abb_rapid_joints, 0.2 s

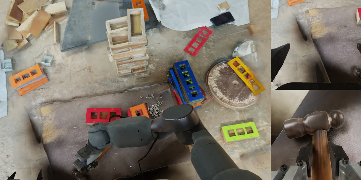R joints -15 87 -73 60 13 -13 -42, 275 187 20, -25 43 -87, 86 51 1, 26. L joints 120 -62 -53 -116 -28 11 15, 301 369 213, 80 -13 -59, -17 -99 -1, 101. Camera 105 -19 1161, 41 -11 -91, -26 -96 0
T_ROB_R: MoveAbsJ [-15.2,86.5,-72.6,60.1,13.0,-12.8,-41.8], vmax, fine, tool0;
T_ROB_R: g_MoveTo 25.8;
T_ROB_L: MoveAbsJ [119.5,-61.9,-53.3,-116.3,-27.6,11.2,15.1], vmax, fine, tool0;
T_ROB_L: g_MoveTo 101.4;

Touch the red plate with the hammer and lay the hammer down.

T_ROB_R: g_MoveTo 0.0;
